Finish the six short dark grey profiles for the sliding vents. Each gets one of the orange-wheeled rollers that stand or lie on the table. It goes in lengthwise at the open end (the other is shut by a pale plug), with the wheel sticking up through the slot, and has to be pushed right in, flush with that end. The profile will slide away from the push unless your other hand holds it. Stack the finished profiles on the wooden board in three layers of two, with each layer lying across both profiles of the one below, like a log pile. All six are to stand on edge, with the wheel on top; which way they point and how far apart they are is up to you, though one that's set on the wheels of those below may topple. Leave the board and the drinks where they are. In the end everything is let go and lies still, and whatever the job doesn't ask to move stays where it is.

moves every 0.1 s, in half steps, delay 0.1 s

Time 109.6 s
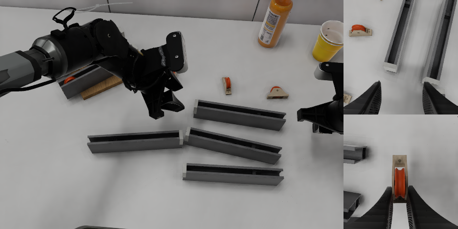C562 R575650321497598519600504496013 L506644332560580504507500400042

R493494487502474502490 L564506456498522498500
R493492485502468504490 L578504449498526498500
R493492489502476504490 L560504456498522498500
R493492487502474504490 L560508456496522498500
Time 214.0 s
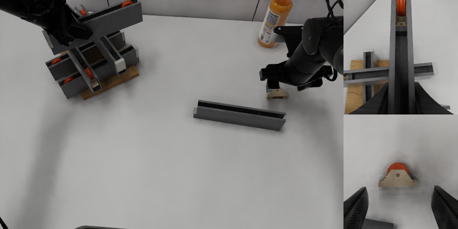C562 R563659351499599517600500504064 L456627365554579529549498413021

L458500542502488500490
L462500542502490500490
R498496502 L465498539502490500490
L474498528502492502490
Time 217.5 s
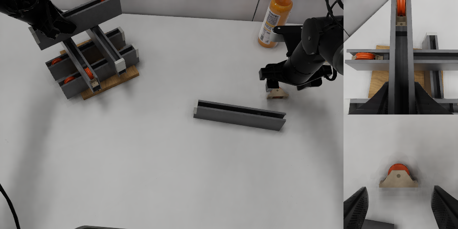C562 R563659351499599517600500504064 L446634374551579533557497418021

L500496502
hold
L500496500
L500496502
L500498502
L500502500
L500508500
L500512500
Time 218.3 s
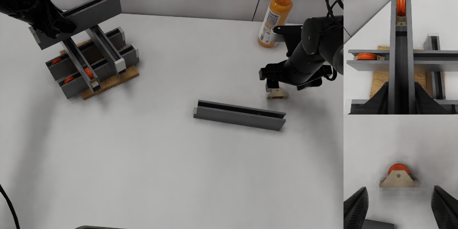C562 R563659351499599517600500504064 L446635375551579534557498418021

L500510500
L500510502
L500514502
L500518500
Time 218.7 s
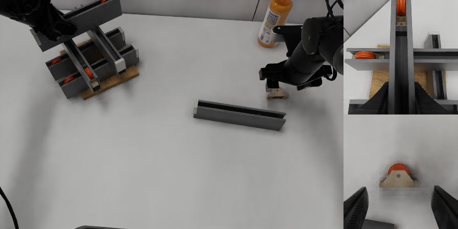C562 R563659351499599517600500504064 L446636375551579534557499418021

L500522500
L500522500
L500526498
L500528498
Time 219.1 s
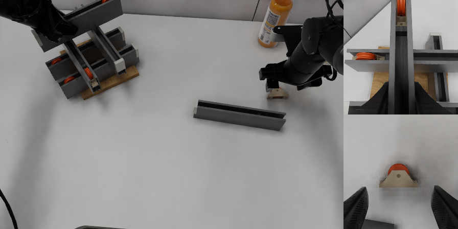C562 R563659351499599517600500504064 L446637375552578536557500418021

L500500500500500500490
L500500500
hold
L500504498
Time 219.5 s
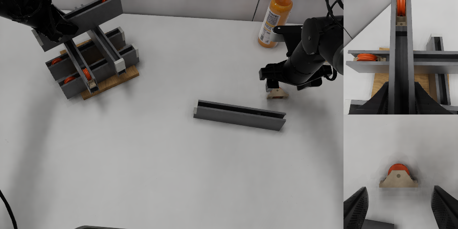C562 R563659351499599517600500504064 L446637375552577536557500418021

R500508500 L500504498500500500522
R500516502 L500504498500500500522
R498530502500502500500 L500504498498500500518
R498544500 L500508496
R498556496496504500500 L498494496
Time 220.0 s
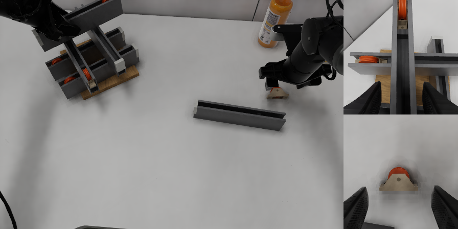C562 R563659352499598519600501504064 L446636376552576538558501418042

R499560492 L498480496
R499550490 L499452494
R501538490 L499434490
R501528490 L499442488494502503500
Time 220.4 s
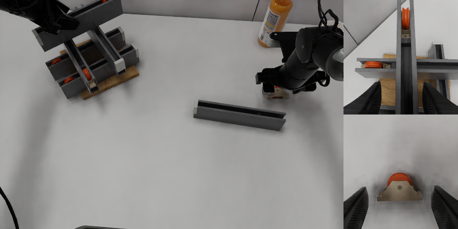C562 R563665353499598519600501502064 L446630377552576539558501419042

R501524492 L493450466494502503500
R501522492 L487462449494502503500
R501520490 L488478453494502503500
R501518490 L485498449492500505500
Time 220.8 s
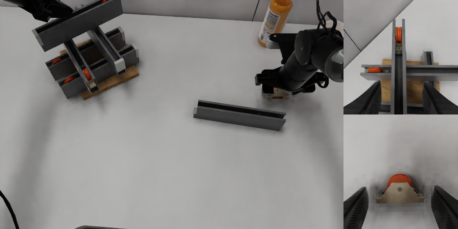C562 R563666353499598519600501502064 L446619373553575539557502418042

R501518490 L487514449492502505500
R501518490 L487520449492502503500
R501518490 L486518457
R501518490 L487514467
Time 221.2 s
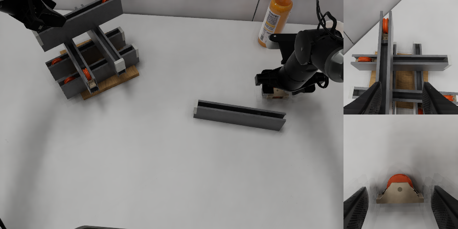C562 R563666353499598519600501502064 L445619366553576537557500418042

R501518490 L492512475
R501516492 L494510480
R500510496 L494514482
R500504498 L494516482
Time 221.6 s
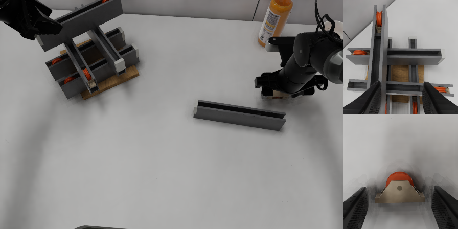C562 R563668352499599517600501502064 L444619362553576537557501418042

L492518483
L495518484
L495516488
L495512492
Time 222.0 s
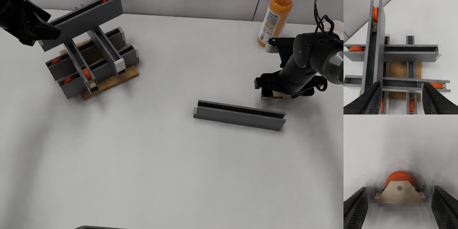C562 R563669351499599517600501502064 L443620359553576537557501418042

L497510494
L498510496
L498510496
L498512496
L498512496
L498512496
L498512496
L498512496
L498510496
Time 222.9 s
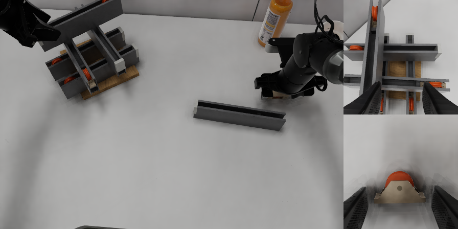C562 R563669351499599517600501502064 L443620359553576537557501418042

L498508498
L498506498
L498506498
L498506498
L498506498
L498506498
L500506498
L500506498
L500504498
L500504500
L500504500
hold
L500504500
L500504500
R500500500500500500460
R500500500500500500460
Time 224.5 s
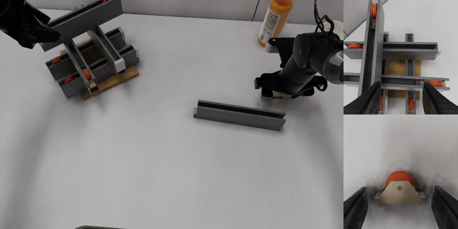C562 R563669351499599517600501502057 L443621359552577537557500418042

R500500500500500500460
R500500500500500500460
R500500500500500500460
R500500500500500500460
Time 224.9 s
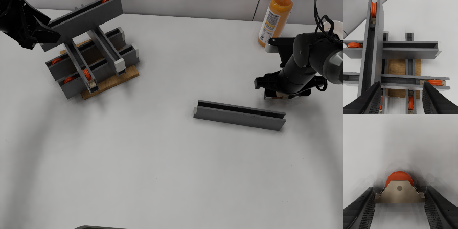C562 R563669351499599517600501502049 L443621359552577537557500418042

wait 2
R500484500
R500468500
R500434500500506500490
R500402504502512500490
R501394488502520500490
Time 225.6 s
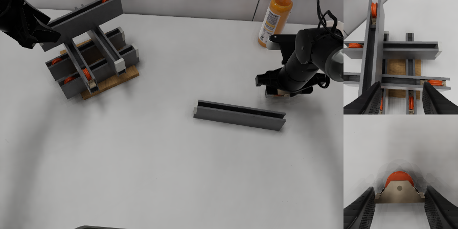C562 R563664351499599516600501501049 L443621359552577537557500418042

R503400470502526500490
R505436441502528500490
R507468423500528500490
R508490413498526500490
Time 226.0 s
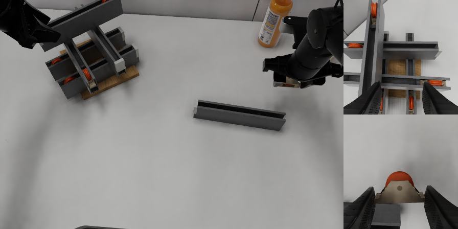C562 R563649346502598517599500487049 L443621359552577537557500418042

R508496415500526500490
R509494417504526500490
R507494419504526500490
R505494445504518500490
